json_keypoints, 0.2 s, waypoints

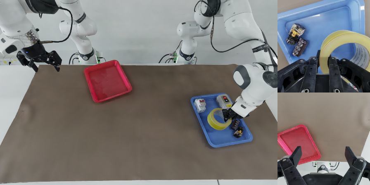R 541 -403 365, -8 0 -100, 4 -100 0, 89. L 651 491 94, -1 -1 -100, -9 -100 1, 18. Camera 1043 -24 889, -59 3 -81, 2 100 2
{"right": {"points": [550.5, -403.0, 484.9, 538.9, -348.9, 365.3, 542.8, -457.7, 365.3]}, "left": {"points": [651.9, 491.4, 213.6, 649.3, 471.3, 93.8, 652.6, 509.7, 93.5]}}

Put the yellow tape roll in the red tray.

{"left": {"points": [624.3, 444.2, 258.2, 622.4, 434.7, 138.2, 624.3, 454.9, 138.3]}}
